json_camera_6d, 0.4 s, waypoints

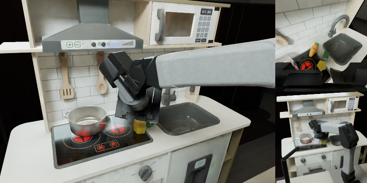R 4 84 554, 11 22 97, 98 12 -14, 67. Camera 355, 5 -92 -39
{"arm": {"position": [0.004, 0.084, 0.554], "rotation": [0.150, -0.968, 0.199, 0.982, 0.124, -0.140], "gripper": 0.067}}

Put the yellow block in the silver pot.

{"arm": {"position": [0.009, 0.102, 0.572], "rotation": [0.120, -0.964, 0.236, 0.985, 0.086, -0.147], "gripper": 0.067}}
